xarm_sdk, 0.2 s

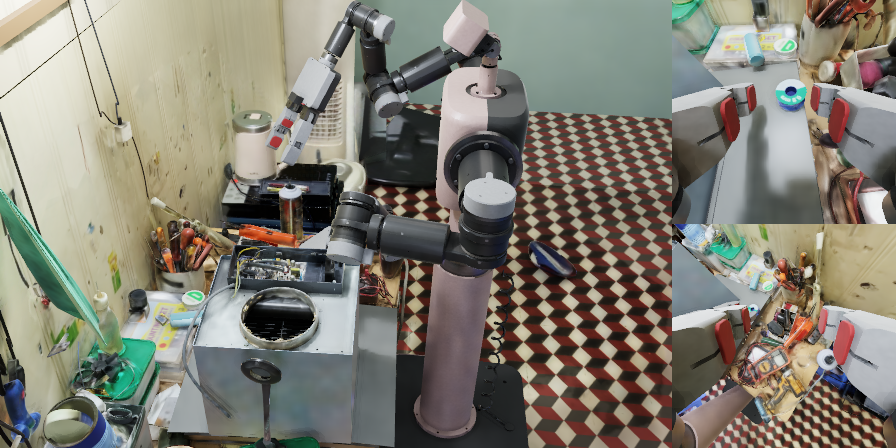R 514 -136 396, 43 38 -82, 51 -85 -13, 106. L 529 131 120, 75 2 -66, -2 -100 -5, 87. Camera 123 1552 1344, 12 -82 -56, -99 -14 0
right.set_servo_cartesian([514.4, -136.2, 395.8, -170.9, -34.0, 25.5])
right.set_gripper_position(850)
left.set_servo_cartesian([528.9, 131.5, 120.1, -175.6, -48.2, -4.5])
left.set_gripper_position(694)

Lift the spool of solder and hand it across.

right.set_servo_cartesian([514.5, -136.2, 395.7, -170.9, -33.9, 25.5])
left.set_servo_cartesian([528.1, 127.7, 116.2, -180.3, -53.2, 4.2])
left.set_gripper_position(712)
